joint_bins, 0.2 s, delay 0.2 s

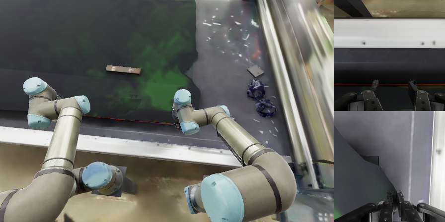R joints 109 -91 127 -127 -90 -72, 344 -48 96, 0 0 -100, -100 -2 0, 11. L joints 110 -107 128 -115 -92 20, 299 541 179, 8 -1 -100, 1 100 -1, 51. Camera -85 -3 1070, 46 2 -89, 10 -99 2

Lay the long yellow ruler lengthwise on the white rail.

125 129 99 156 127 125 0 128 128 128 128 128 128 149
